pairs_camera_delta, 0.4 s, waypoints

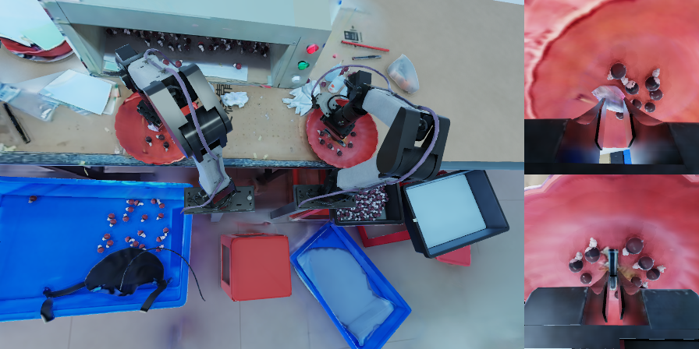R 254 -135 931, -24 17 95, 62 -73 29, 11. L -320 -153 812, -12 19 97, 77 63 -3, 25. Camera 827, 19 -23 -95

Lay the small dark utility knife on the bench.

R: position x=+3 y=-4 z=-33 rotation rx=-0.4 ry=-0.5 rz=+0.1 grip=-11 | L: position x=-2 y=-13 z=-31 rotation rx=+1.4 ry=-1.5 rz=+0.7 grip=-25
